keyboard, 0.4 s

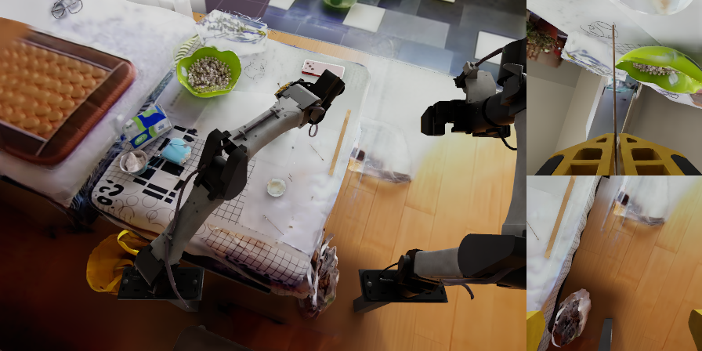R 407 529 428, 0 89 46, 100 1 -2, 94. L 56 668 670, -38 43 82, -78 32 -53, 1. Camera 849, 0 87 50, 100 0 0

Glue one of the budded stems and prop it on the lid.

L> d1 f36 w1 k3 j3 x1
